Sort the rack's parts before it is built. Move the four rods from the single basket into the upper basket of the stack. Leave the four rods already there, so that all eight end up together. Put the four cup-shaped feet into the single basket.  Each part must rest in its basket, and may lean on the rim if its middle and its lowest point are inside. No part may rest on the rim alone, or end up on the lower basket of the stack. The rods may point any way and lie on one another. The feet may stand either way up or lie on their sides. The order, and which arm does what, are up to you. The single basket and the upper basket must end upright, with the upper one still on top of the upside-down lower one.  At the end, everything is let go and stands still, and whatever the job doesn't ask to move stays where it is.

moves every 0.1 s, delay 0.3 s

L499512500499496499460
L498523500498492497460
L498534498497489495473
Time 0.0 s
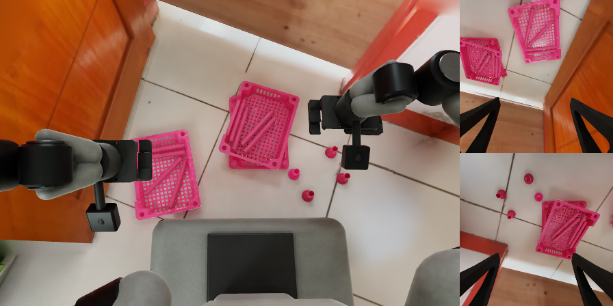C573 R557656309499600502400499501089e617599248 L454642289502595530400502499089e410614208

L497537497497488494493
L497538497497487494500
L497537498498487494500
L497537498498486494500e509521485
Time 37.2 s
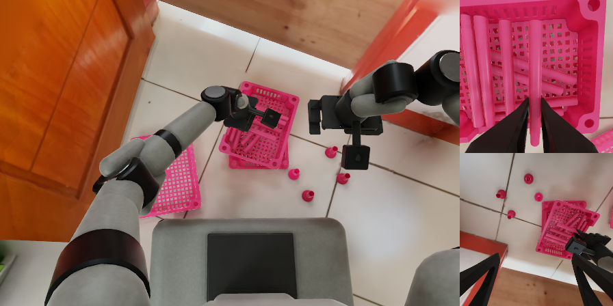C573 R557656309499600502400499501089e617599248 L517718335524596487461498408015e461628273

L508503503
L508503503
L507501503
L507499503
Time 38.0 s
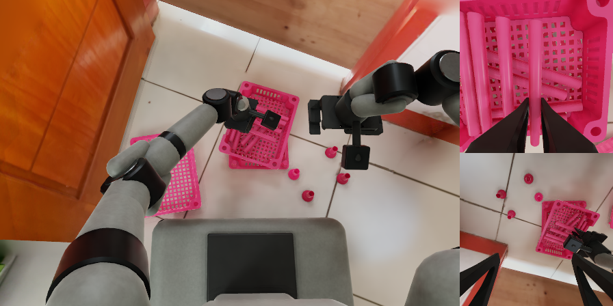C573 R557656309499600502400499501089e617599248 L517721335524596487461498408015e463629273

L505499502
L504499501
L503499501
hold
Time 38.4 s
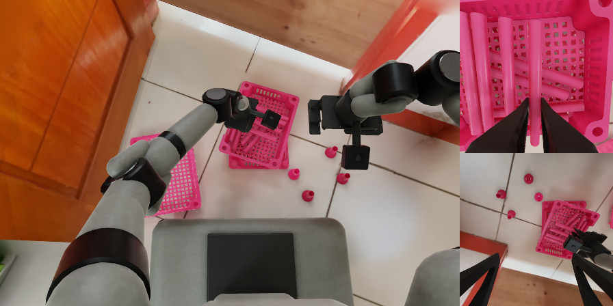C573 R557656309499600502400499501089e617599248 L518721336525596488461499408015e463629273

hold
hold
R500500500500500500460 L500500500500499500514
R500500500500500500460 L500500500500499500514
R500500500500500500467 L499501500500500500513
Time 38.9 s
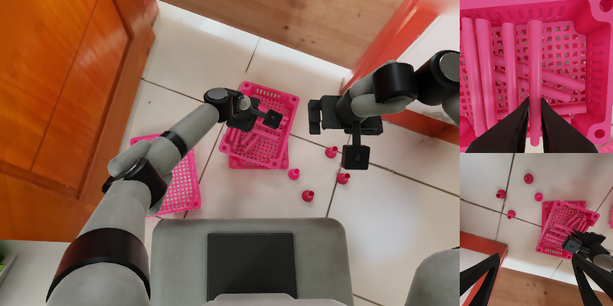C573 R557656309499600502400499501089e617599248 L519720336525596489460500408015e463629273

R500500500500500500488
hold
hold
hold
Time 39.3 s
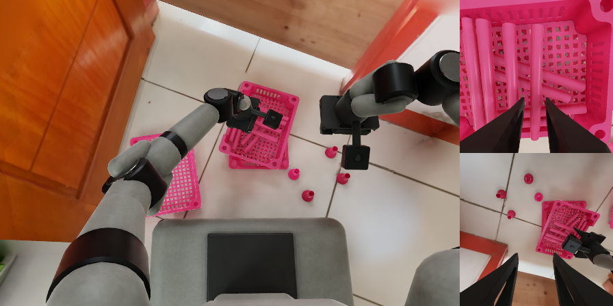C573 R557656309499600502400499501041e617599248 L519721336526596489461500408027e463629273

hold
R501511495498504500500 L499488500
R502522491496509500500 L499477500
R503529488494511500500 L494468504501500500500
R504530487494511500500e502496494 L484466509502499501500
R503524489495509501500e501492496 L483472508
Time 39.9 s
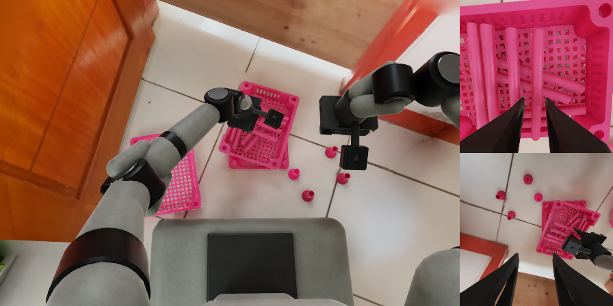C573 R557659309498600500400498506041e617600247 L521717336527596490460501408027e461628273

R506521492496509500500 L481474508502499501500
R507521496497511500500 L481473510504499501500
R505523492496509500500 L481475511504499501500
R504527487495509501500 L479476513504499500540e483493496
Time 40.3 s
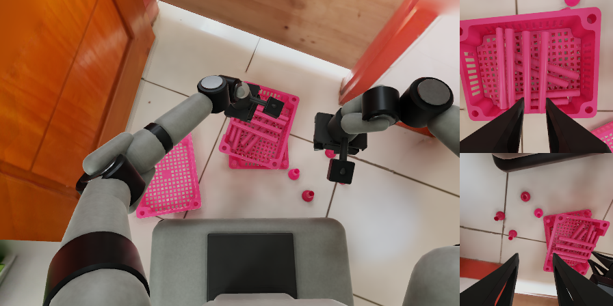C573 R558669304497600493402498519041e617601245 L517704339528596494461505408027e454623273

R504527489495510501500 L480474514505499499540e482494495
R505525489495509500500 L480477513504499500540
R504526489495509501500e500502497 L478480510503499501530
R504526489496511502500e500503496 L479475513504500500519
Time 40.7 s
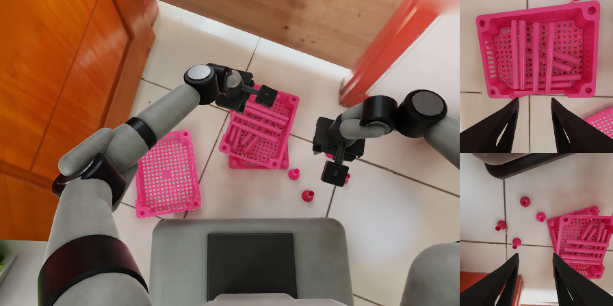C573 R559678301494599488405499532041e618603244 L511693346530595502463514408060e447619272

R506523491496510501500 L481474515505500499507
R505522493497509501500 L480474516506499499500
R504525492496510502500 L481475513505499499500
R504524491496510502500 L482477513505499499500
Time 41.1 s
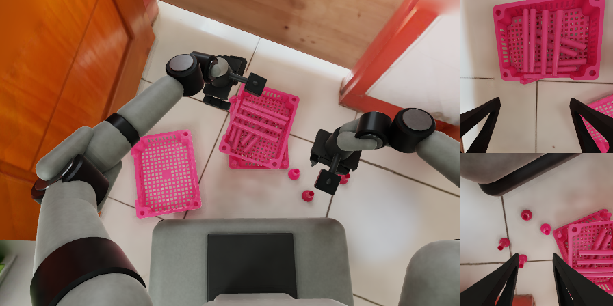C573 R560687296491598482409499542041e618605242 L504686350530595507464518409088e442616271

R503525490496510502500 L480474516506499499500
R502526489496510502500 L481472516506500499500
R503525488495509502500 L483475514505500499500e492496496
R502525488496508502500 L482474515506499499500e492497496
